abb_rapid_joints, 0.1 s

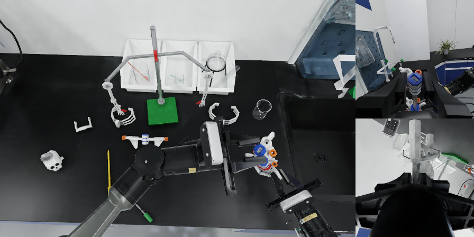R joints -30 91 -27 -61 -59 5, 358 -310 146, 91 36 -21, -42 81 -41, 8. L joints -39 115 -109 83 -44 -79, 343 -170 385, 14 -99 7, -98 -15 -14, 23. Camera 170 -13 839, 47 2 -88, 4 -100 0
T_ROB_R: MoveAbsJ [-29.9,91.3,-27.1,-61.3,-59.4,4.5], vmax, fine, tool0;
T_ROB_R: g_MoveTo 8.0;
T_ROB_L: MoveAbsJ [-38.5,115.0,-108.7,83.1,-44.4,-79.2], vmax, fine, tool0;
T_ROB_L: g_MoveTo 22.7;

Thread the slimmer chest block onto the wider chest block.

T_ROB_R: g_MoveTo 0.0;
T_ROB_L: MoveAbsJ [-37.8,115.0,-109.5,84.1,-45.2,-80.4], vmax, fine, tool0;
T_ROB_L: g_MoveTo 0.0;
